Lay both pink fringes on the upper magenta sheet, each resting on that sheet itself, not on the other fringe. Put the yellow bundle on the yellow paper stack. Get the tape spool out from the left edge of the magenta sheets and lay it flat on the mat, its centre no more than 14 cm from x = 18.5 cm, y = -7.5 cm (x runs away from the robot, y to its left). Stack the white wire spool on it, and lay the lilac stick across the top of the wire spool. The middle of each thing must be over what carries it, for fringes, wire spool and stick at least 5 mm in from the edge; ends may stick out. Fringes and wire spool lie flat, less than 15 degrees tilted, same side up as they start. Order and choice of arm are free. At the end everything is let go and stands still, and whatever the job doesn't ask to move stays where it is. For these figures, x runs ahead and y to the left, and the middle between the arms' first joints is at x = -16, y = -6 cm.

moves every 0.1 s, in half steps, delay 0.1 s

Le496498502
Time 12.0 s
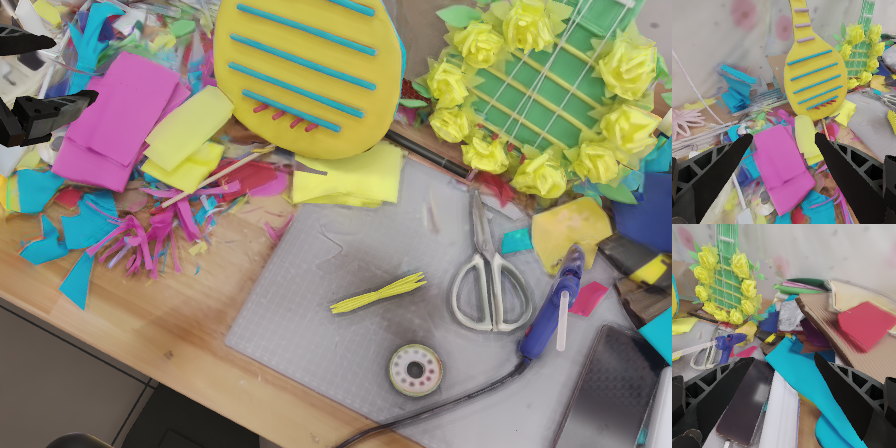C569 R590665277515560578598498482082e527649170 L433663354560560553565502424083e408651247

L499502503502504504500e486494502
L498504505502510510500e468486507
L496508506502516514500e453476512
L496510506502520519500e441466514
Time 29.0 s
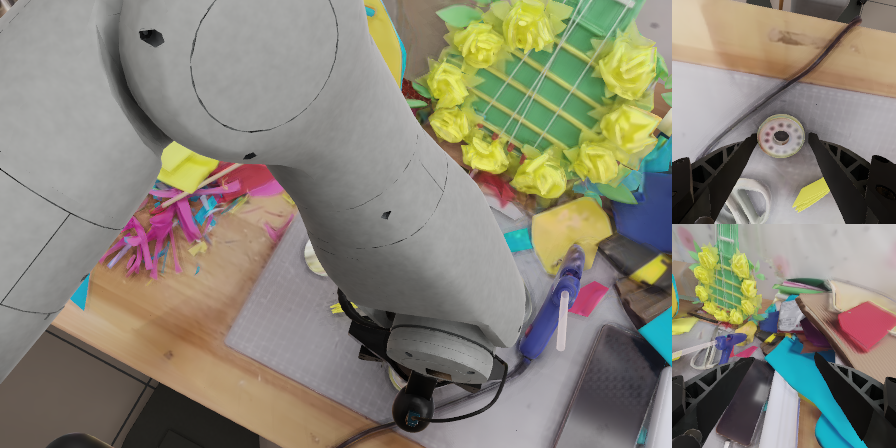C569 R590665277515560578598498482082e527649170 L522703285501600500404501528067e485568301

L498508501
L500510500
L500510500
L500508500
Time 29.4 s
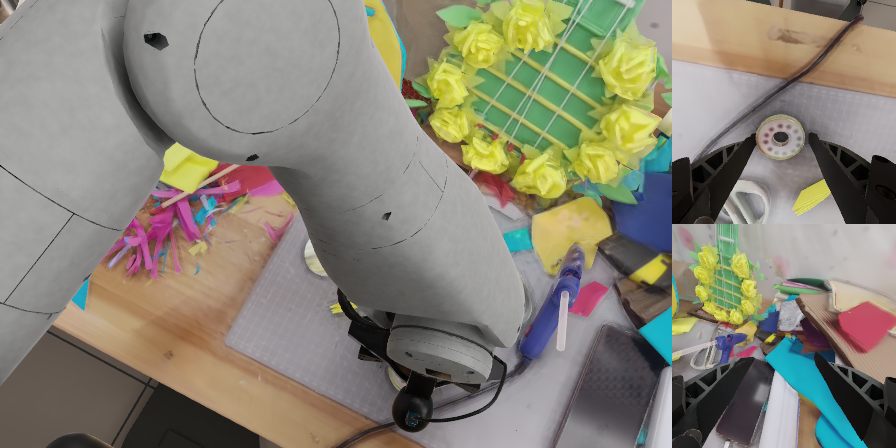C569 R590665277515560578598498482082e527649170 L521703285500600500404500528067e486568301

L500508500
L500508500
L500508500
L500508500
L500508500
L500508500
L500508500
L500508500
L500508500
L500508500
L500508500
L500508500
L500508500
L500508500
L500502500
L500498500
L500498500500500500474
L500498500500500500474
L502500499500500500486
L502500499500500500490
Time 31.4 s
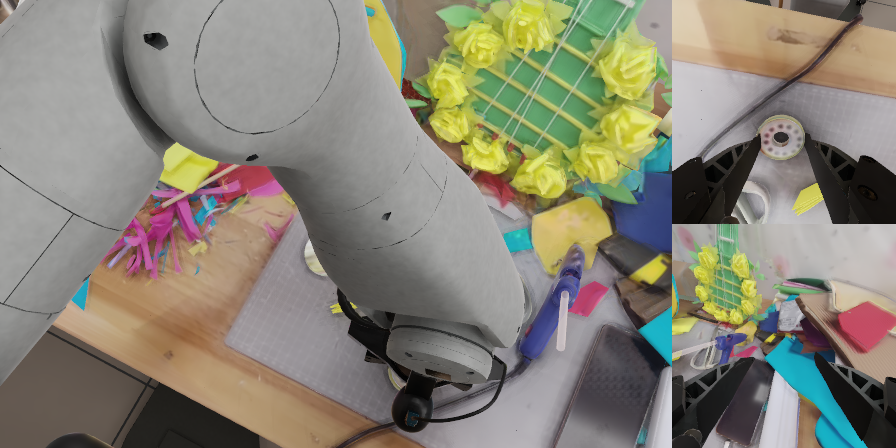C569 R590665277515560578598498482082e527649170 L521703285500600500404500528053e485568301

L500500500500500500490
L500500500500500500490
L500488500
L500474500
L501462502
L501456502
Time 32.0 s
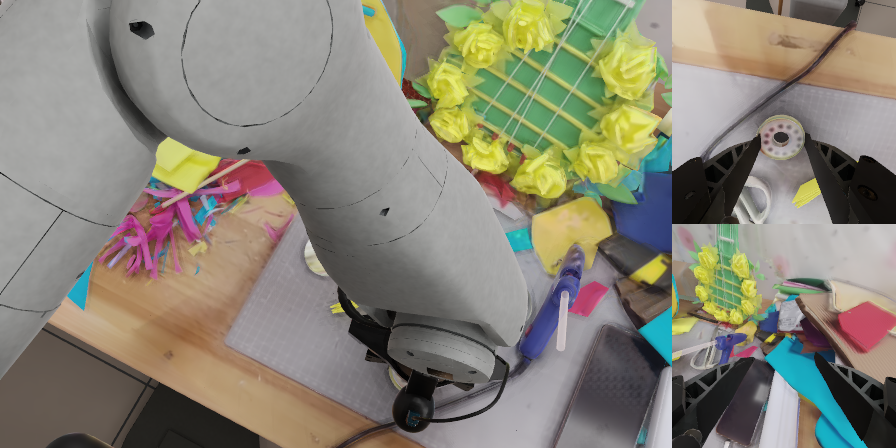C569 R590665277515560578598498482082e527649170 L521699285500600500404500528053e484565301

L501472502
L501490502e491498508
Le493506509
hold
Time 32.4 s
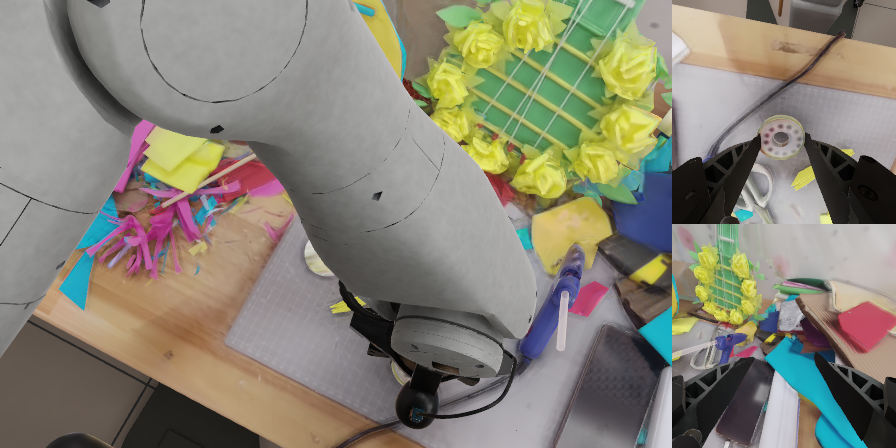C569 R590665277515560578598498482082e527649170 L522696285500600500404500528053e482562301

hold
hold
L491500524e487500510
L469500581501500497490e454498535
L433502642e413496557
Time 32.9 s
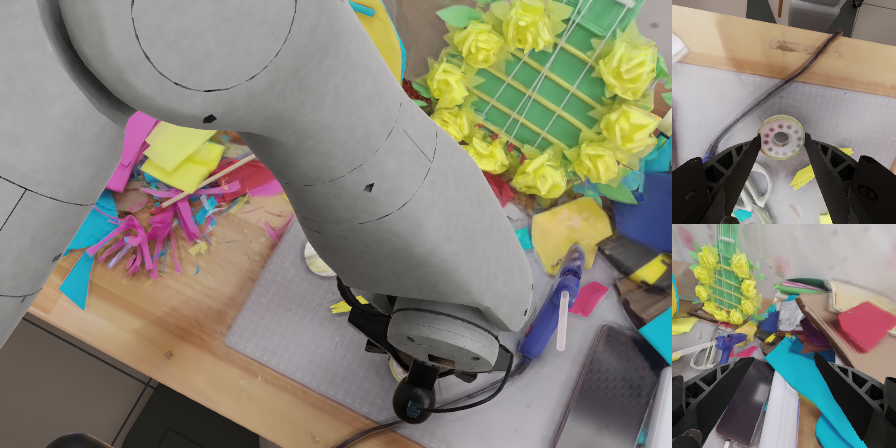C569 R590665277515560578598498482082e527649170 L519696291501600500405501530053e477562305

L396504662e388498563
L379508639501494502490e388500553
L406506586499494503490e420502532
L459502535e464502513
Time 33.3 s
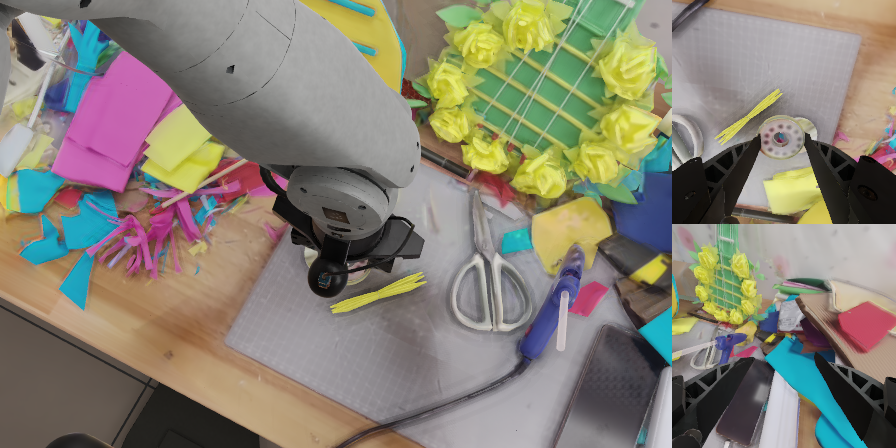C569 R590665277515560578598498482082e527649170 L498697317500600500404500528053e461562313

L493500509
hold
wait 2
L501510502
L501520502
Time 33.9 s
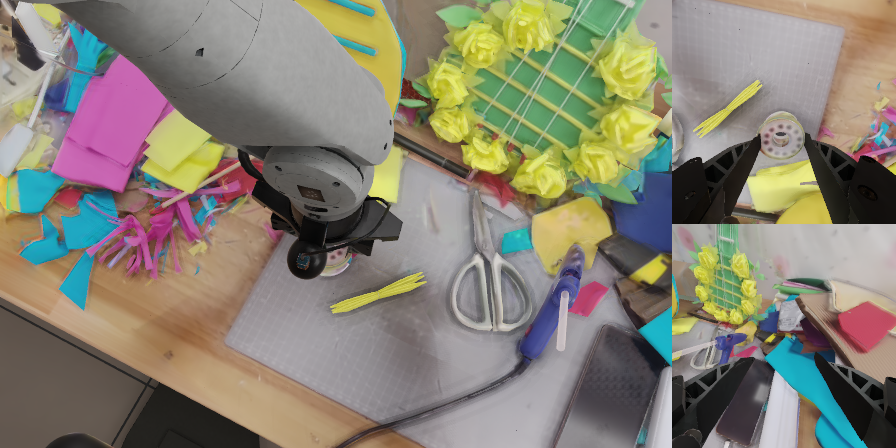C569 R590665277515560578598498482082e527649170 L498697318500600500404500528053e458563315

L497522499
L499518498
L499510498
L500504500e511500495
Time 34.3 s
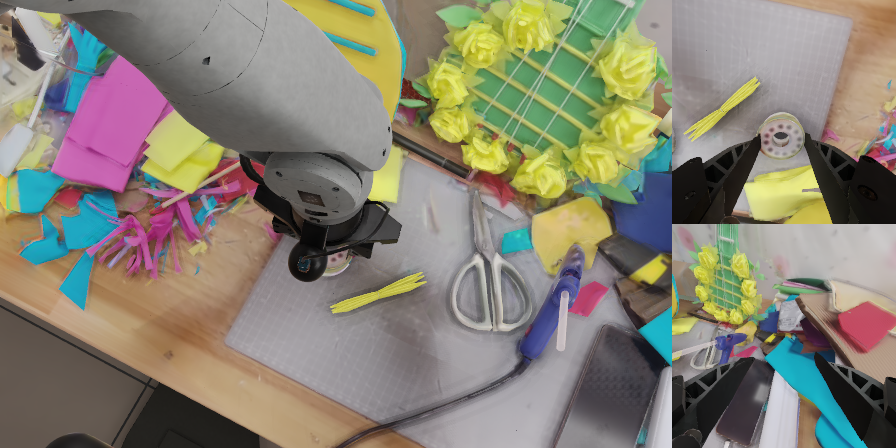C569 R590665277515560578598498482082e527649170 L498701318500600500404500528053e459565315

L500502500500502500514e511496495
L500500500501500502512
L500500500501500502508
hold
